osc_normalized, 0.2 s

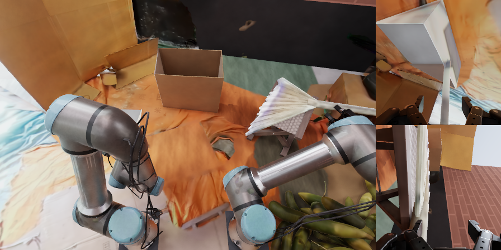R 521 -683 310, 81 58 10, -10 -2 99, 77. L 420 431 229, 48 65 -59, -87 40 -28, 66. Camera -105 2 1239, 51 1 -86, -1 -100 -2

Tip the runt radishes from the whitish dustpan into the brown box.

done
